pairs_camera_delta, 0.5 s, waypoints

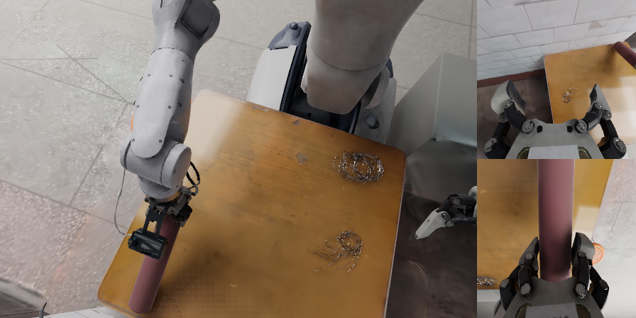R -159 139 710, -8 58 81, -94 -33 14, 60. L 320 151 432, -39 89 25, -88 -44 19, 126. Camera 816, 0 -39 -92

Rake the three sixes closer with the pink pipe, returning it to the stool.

R: position x=+6 y=-47 z=+26 rotation rx=+0.6 ry=-1.1 rz=-3.4 grip=-41
